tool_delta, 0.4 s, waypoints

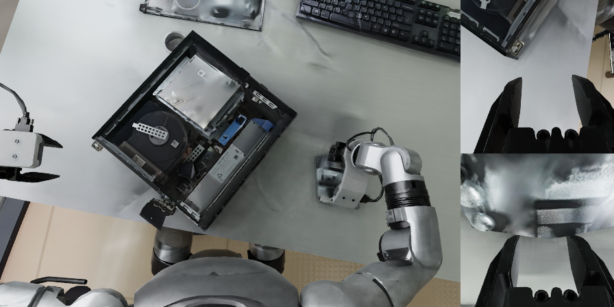R 306 696 130, 7 97 23, -97 2 24, 43. L -274 554 84, 53 85 0, -1 0 -100, 49. Camera 709, 6 98 18, 100 -6 0

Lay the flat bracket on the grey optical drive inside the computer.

R586497477497501499501 L500500500500500500501
